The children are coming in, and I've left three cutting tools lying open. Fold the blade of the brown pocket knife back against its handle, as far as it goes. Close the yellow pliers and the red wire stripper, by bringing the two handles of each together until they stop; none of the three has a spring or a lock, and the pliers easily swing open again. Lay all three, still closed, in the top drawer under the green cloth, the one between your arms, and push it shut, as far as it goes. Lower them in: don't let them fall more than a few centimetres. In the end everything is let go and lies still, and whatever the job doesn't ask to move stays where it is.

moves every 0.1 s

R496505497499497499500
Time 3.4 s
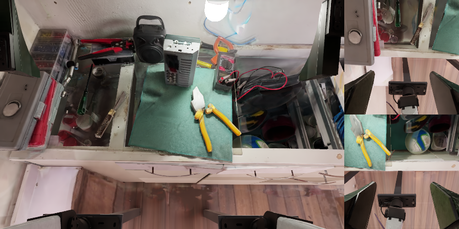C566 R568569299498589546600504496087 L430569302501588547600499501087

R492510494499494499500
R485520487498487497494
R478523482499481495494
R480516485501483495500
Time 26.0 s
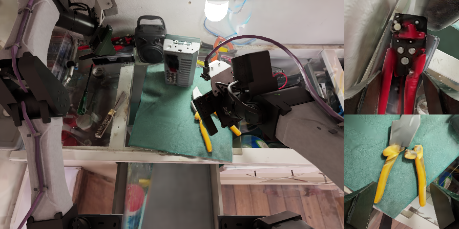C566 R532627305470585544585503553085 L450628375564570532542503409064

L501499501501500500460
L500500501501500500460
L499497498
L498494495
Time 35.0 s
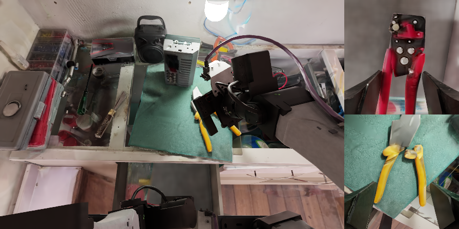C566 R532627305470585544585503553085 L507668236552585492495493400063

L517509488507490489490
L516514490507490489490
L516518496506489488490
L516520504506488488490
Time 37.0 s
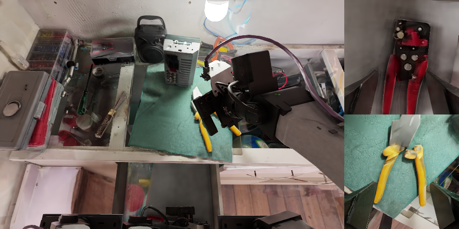C566 R532627305470585544585503553085 L512683230561579501503499400075

L499481502
L500470501
L501461502
L496461502
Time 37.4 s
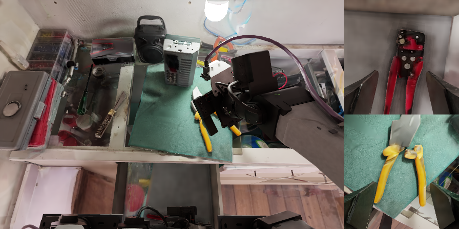C566 R532627305470585544585503553085 L515672230566575502504499400075

L487466509500501507500
L482469515500501509500
L478471523500502510500
L477471525500504511500
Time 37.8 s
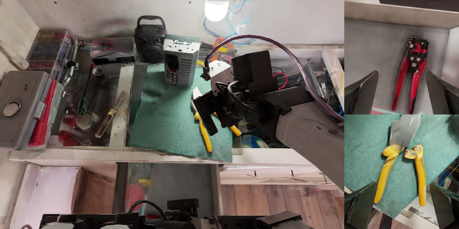C566 R532627305470585544585503553085 L515658237567574506509501400075

L480469523499506510500
L484465522498507509500
L486461521498508508500
L485459521497509508500
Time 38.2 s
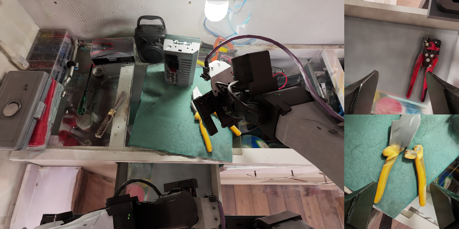C566 R532627305470585544585503553085 L514646248565575509511502401075

L485466514497509508500
L485473507496509507500
L486486497496510507500
L489491493496508505500
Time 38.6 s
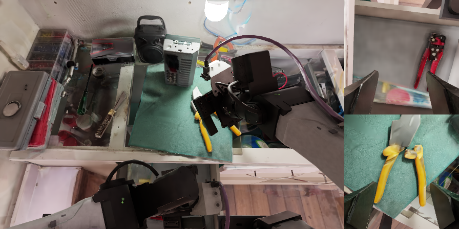C566 R532627305470585544585503553085 L511640253561579507509502400075

L494492492497507502500
L497490494498506500500
L500489495498506499500
L500489496498505499500
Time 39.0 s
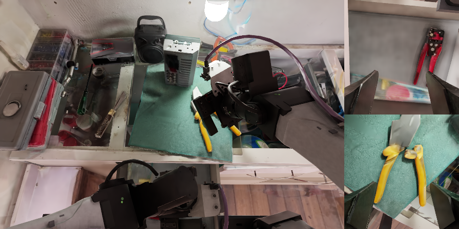C566 R532627305470585544585503553085 L510640252560580504506500400075

L501490497498504499500
L500494498499503499500
L498498498
L498500498
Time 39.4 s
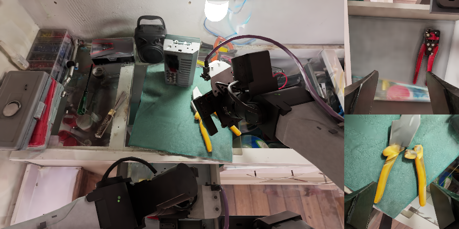C566 R532627305470585544585503553085 L510637251561579501503499400075

hold
hold
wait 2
R497505504501499500500 L496494503500496500500
R495510507 L491488506500493500500
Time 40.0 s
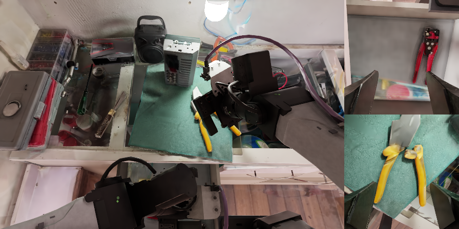C566 R532627305470584544585503553085 L510637251561579501503499400075

R492518513 L480482512500487500500
R490525516 L470480518500482500500
R489525516501499501500 L468483518499480502500
R488522514 L462489518499479503500
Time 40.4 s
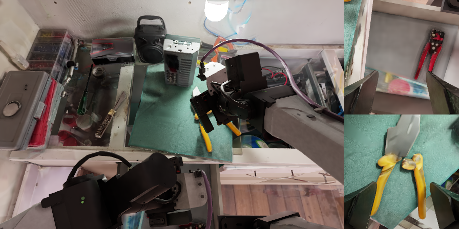C566 R531633309470585543585503553085 L503629256564576511516500401075

R487520513503499502500 L458495518498479505500
R488520511 L457496518498479504500
R490519507 L456499518497479504500
R492516504 L454502516497480505500
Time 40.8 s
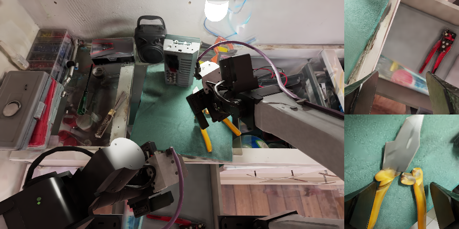C566 R529637313469584545584503554085 L491624264561575525538501407075

R493514501 L457504514496482505500
R494512499 L458504512496483504495
R495511497 L459503512496485503495
R496510496 L465502510497488502500
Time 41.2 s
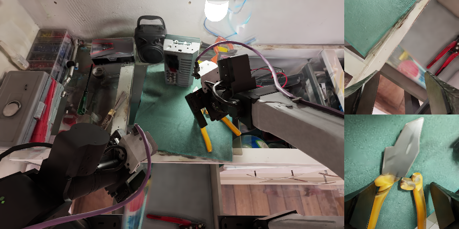C566 R528638315468583546584503554085 L477623271552577538558500419071

R496510495 L467501510498489501500
R497510494 L467499512498489501500
R498510494 L472498511499490500500
R499507495 L472497513499490500500
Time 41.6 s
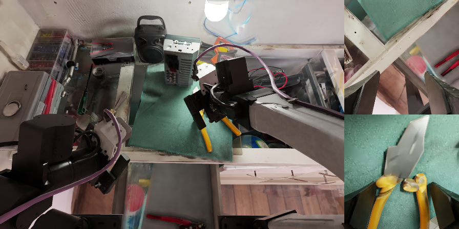C566 R527640314468583545584503554085 L465623276544577545572500430071

R500503498 L472497515499490500500
R500503497 L473497515500490500500
R500503497 L472498517500490499500
R501503497 L470500518499489499500
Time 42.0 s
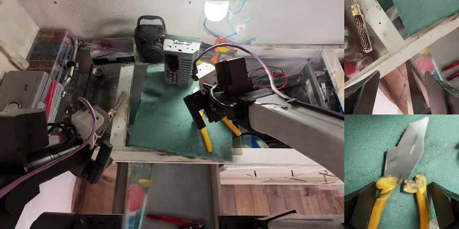C566 R527640314468583546584503554085 L454622281537577552582500443071

R501503497 L469499520499488499500
R501503497 L474502523500490499495
R501503497 L480504525502492500495
R501503497 L484504527504493500500
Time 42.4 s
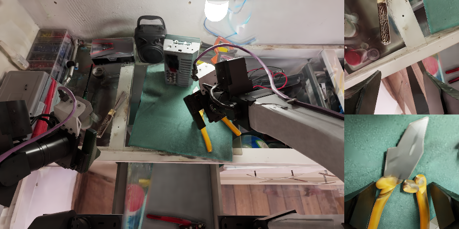C566 R527640314468583546584503554085 L446624284530579553589497454066

R501503497 L486502527505494500500
R501503497 L489499522506495500500
R501503497 L494501520505496500500
R501503497 L498504518504497500500
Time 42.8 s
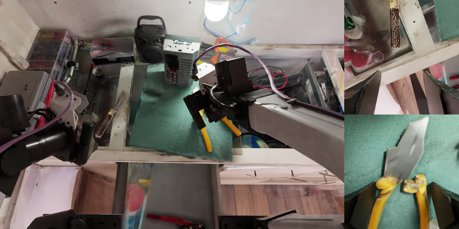C566 R527640314468583546584503554085 L443625289528578556590498457066

R501503497 L499507517503498500500
R501503497 L500509515502497500500
R501502497 L500511513501497500500
R501502497 L500513511
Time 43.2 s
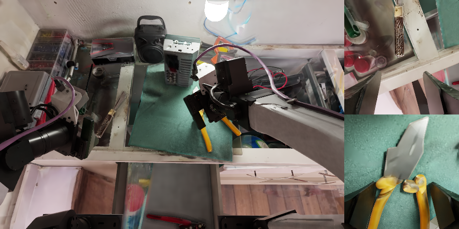C566 R527640314468583546584503554085 L443626292528577558591499458066

R501502497 L500515509499497500500
R501502497 L500513507499497500500
R501502497 L500510505500497500500
R501502497 L499509503
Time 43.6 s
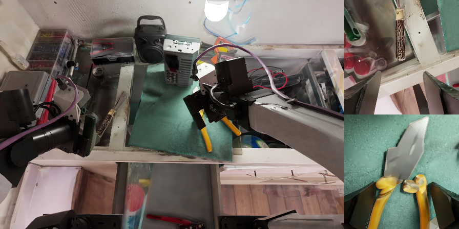C566 R527640314468583546584503554085 L443627294528576558591499458066

R501503497 L499509502
R501502497 L499509502
R501502497 L499508502
R501502497 L500507501
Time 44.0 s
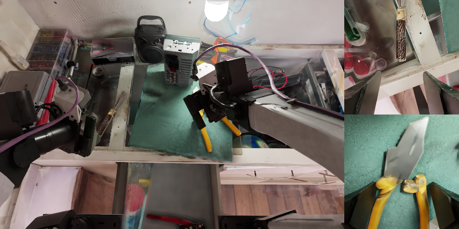C566 R527640314468583546584503554085 L443628294527576559591499459066

R501502497 L500505501
R501502497 L500502501
R501502497
R501503497
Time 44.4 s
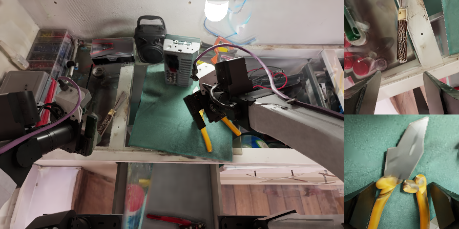C566 R527640314468583546584503554085 L443629295526577559592499461066

R501502497
R501502497
R501502497498500499460
R501502497498500499460
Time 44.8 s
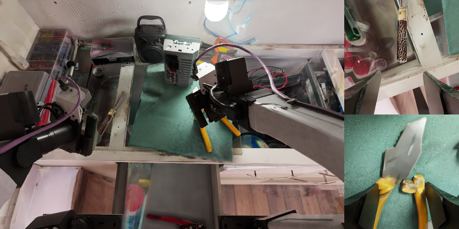C566 R527640315468583547584502553059 L443629295526577559592499461066

R501503496498500499460
R501503496498499499460
R501502496498499499460
R501502496498499499460
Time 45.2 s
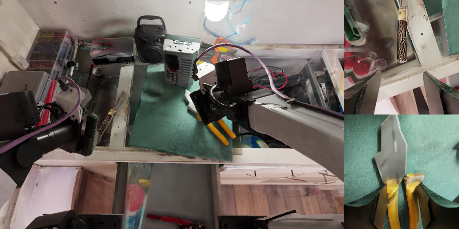C566 R527640315468583547585502553045 L443629295526577559592499461066

R500502497498499500460
R501498497
R501493496
R503480494
R504466491
R505460491
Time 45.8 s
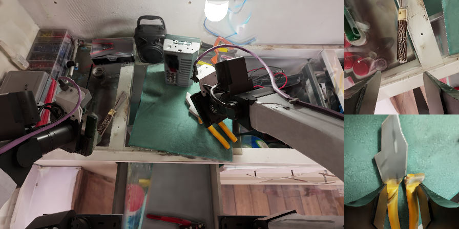C566 R528640310470586541584504553045 L443629295526577559592499461066

R502453498503499501490
R497454512509499503490
R494455522513499504490
R493458528515500505490
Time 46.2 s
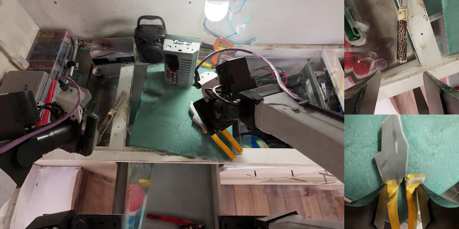C566 R530638304473591532585507553044 L443629295526577559592499461066

R492458531517500505490
R492458532517500506490
R492458532517500506490
R492461530516499505490
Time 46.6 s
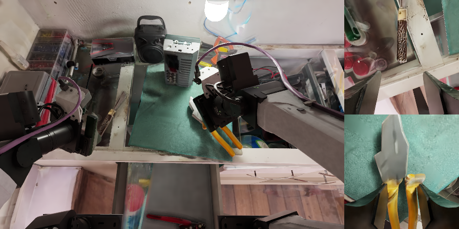C566 R529633307471588537584505553044 L443629295526577559592499461066

R494471523513499504490
R497486513508500503490
R498497507503500502490
R499500504
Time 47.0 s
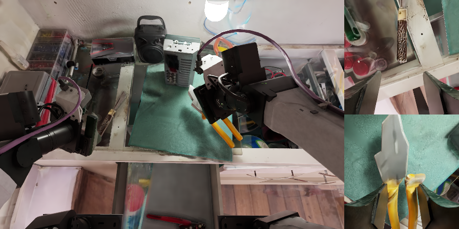C566 R529628311469585544584503554044 L443629295526577559592499461066

R498501503
R498501502
R499501501
R499502500
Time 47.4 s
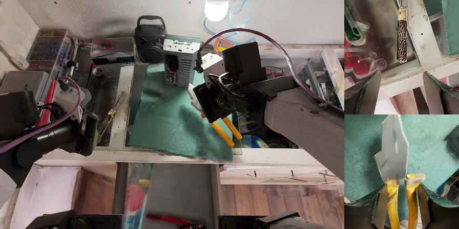C566 R528628311468584545584503554044 L443629295526577559592499461066

R500502500
R500502499
R500503499
R500502499
R500502499
R500502499
R496503492500497499490
R491503485500493499490
R485504473499488499490
R478505461499483500490
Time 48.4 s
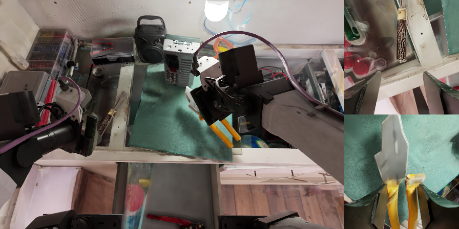C566 R526629309466584542581503559044 L443629294526577559592499461066

R479503459500482500490
R479501457500481500490
R479503456500481500490
R481505456499482500490
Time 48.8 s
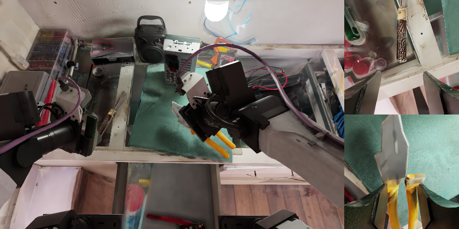C566 R518628298458583537568502573044 L443629294526577559592499461066

R481507454498481499490
R481507454498481499490
R483508455497482499490
R483509452497481498490
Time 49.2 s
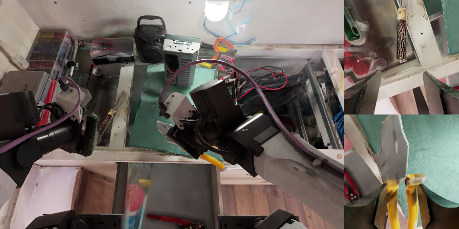C566 R510629287451582529552502585044 L443629294526577559592499461066

R484510452497481498490
R486511454497482498490
R487512453497482498490
R487513454498482498490
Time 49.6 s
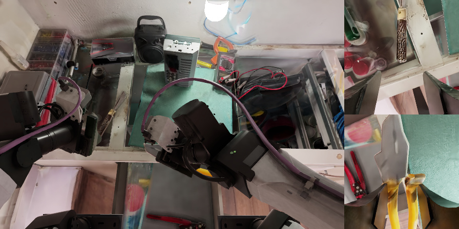C566 R503631275447583518535502594044 L443629294526577559592499461066

R487511457498483498490
R485512458499483499490
R484513460500483500490
R485515462500483500490
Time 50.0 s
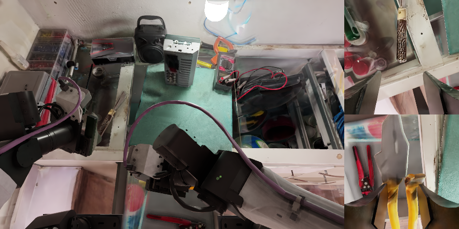C566 R497634262445583507515502599044 L443629294526577559592499461066

R487523466499487499490
R488531469499489499490
R491533474499492498490
R497538482499496499490
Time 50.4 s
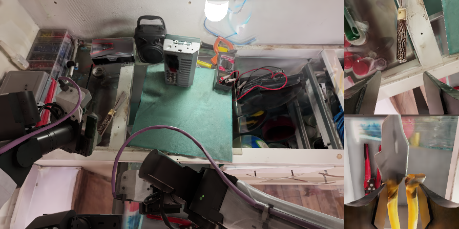C566 R493642253446584498501503600044 L443629294526577559592499461066

R498541492
R500536497
R501538497
R499538498
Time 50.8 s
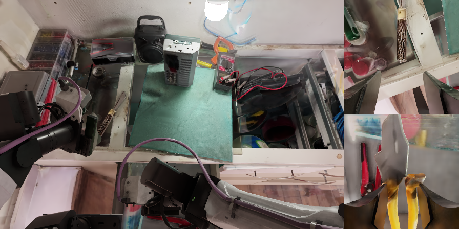C566 R492653252446584497500504600044 L443629294526577559592499461066

R499532499
R501535498
R500536499502502502490
R500531499
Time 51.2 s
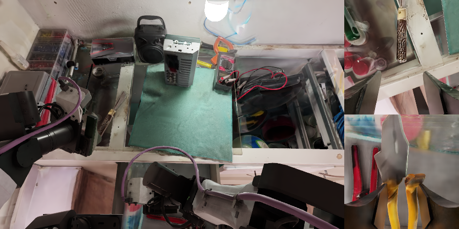C566 R492665252446584497501504600044 L443629294526577559592499461066

R503535498
R502535499
R502529499
R504527498
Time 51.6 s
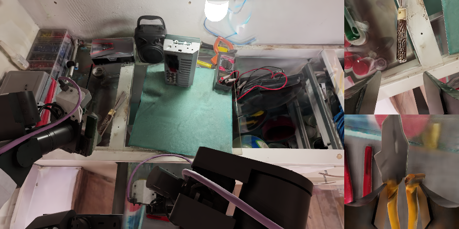C566 R492676251447584496501505600044 L443629294526577559592499461066

R501522500502502502490
R502522500
R504521499
R500513500
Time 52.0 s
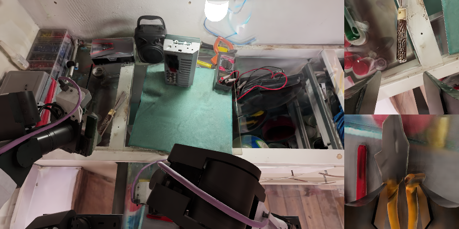C566 R493684251446584497501504600044 L443629294526577559592499461066

R498508501
R500504500
R502503499
R505503498500501498517
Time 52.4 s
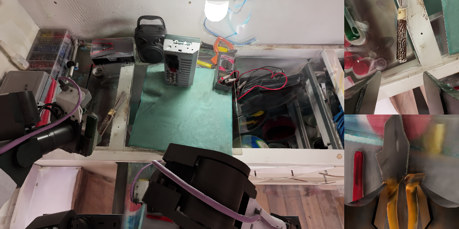C566 R491684252444583498501503600044 L443629294526577559592499461066

R506504497500501497517
R507504497500501497516
R511506495499501496500
R513506495499501495500
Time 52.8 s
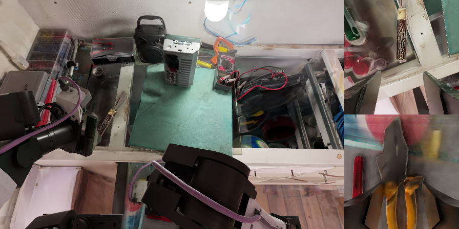C566 R489684253442581499501502600060 L443629294526577559592499461066

R513506495499501495500
R512506495499501495500
R512501496499501496500
R510495497499501496500
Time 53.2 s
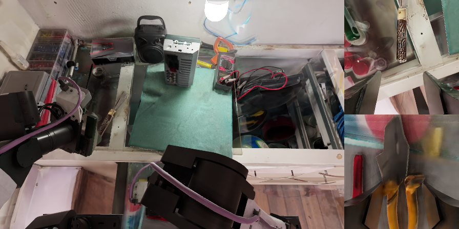C566 R491684252444583499502502600060 L443629294526577559592499461066

R507480498
R503464499
R500451500
R501448499
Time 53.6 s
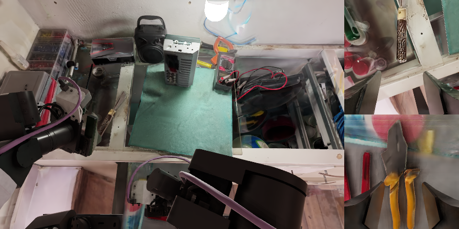C566 R490673253442581501502501600060 L443629294526577559592499461066

R508451497498500496500
R514455494497500494500
R515455494497499493500
R511452495497499494500
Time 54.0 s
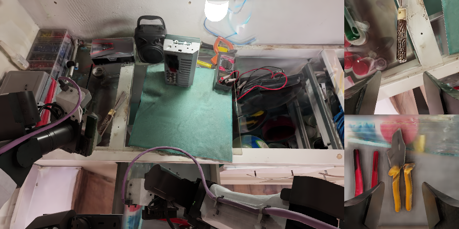C566 R491657252442581501502501600060 L443629294526577559592499461066

R507447497497499495500
R506443497498500495500
R508453497498499495500
R510463496497499495500
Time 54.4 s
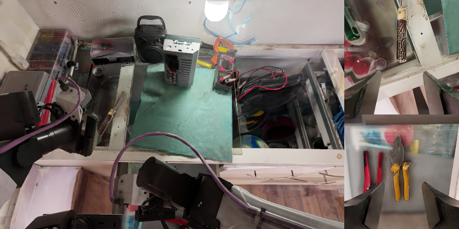C566 R490641253442581501502501600060 L443629294526577559592499461066

R511479495497500495500
R508487496498499496500
R503489499
R498487501
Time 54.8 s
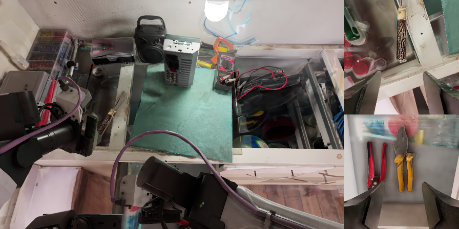C566 R494641251448585498502504600060 L443629294526577559592499461066

R495485503501500503500
R494485503501500503500
R494486503501499504500
R496491502
